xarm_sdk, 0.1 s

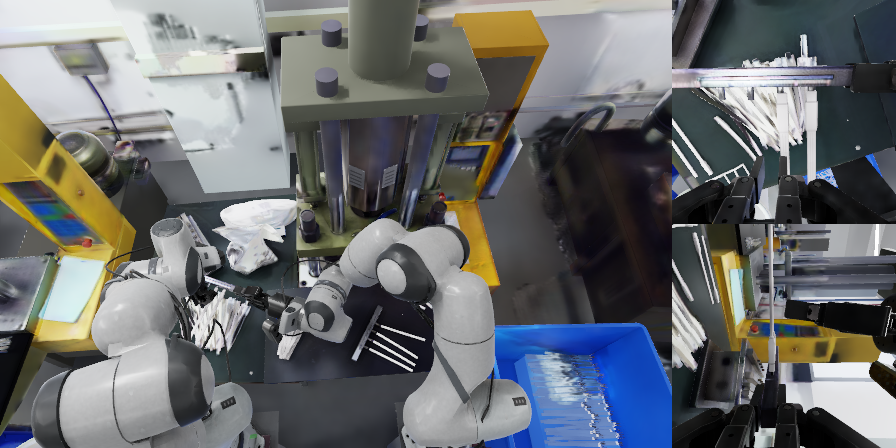R 399 259 192, 42 91 -2, 2 2 100, 16. L 362 364 216, -12 7 -99, -43 -90 -1, 17. Camera -101 -28 1327, 53 -1 -85, -6 -100 -2
right.set_servo_cartesian([398.9, 259.1, 191.6, 91.3, -0.4, 155.1])
right.set_gripper_position(154)
left.set_servo_cartesian([362.0, 364.4, 216.0, -179.3, 8.0, -25.3])
left.set_gripper_position(163)

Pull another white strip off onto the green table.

right.set_servo_cartesian([399.1, 259.3, 191.6, 91.2, -0.5, 155.1])
right.set_gripper_position(0)
left.set_servo_cartesian([352.6, 356.6, 218.8, -179.7, 8.0, -24.6])
left.set_gripper_position(166)
